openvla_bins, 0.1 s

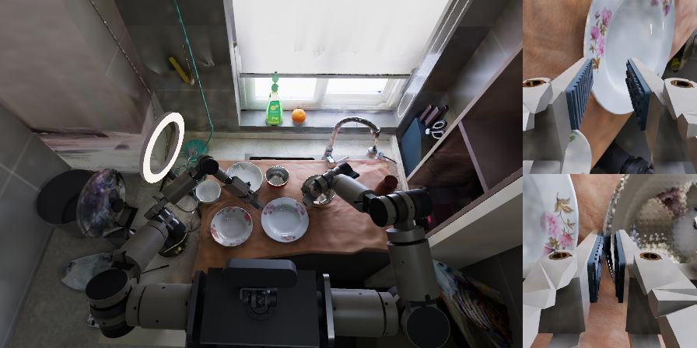R 206 113 1275, 2 25 97, 70 -69 16, 8. L -9 136 1267, 68 59 44, 63 -14 -76, 25. Camera 1238, -2 -50 -87

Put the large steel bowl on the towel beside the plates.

128 128 129 128 128 128 0 128 128 128 128 128 128 88
